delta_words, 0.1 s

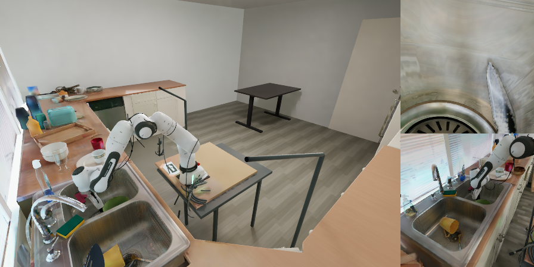R -656 992 911, 9 99 8, -75 1 67, 32. Camera 814, 0 44 90, 100 0 0

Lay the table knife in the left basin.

R left 3 down 3 near 1 tipaway 0 close 18
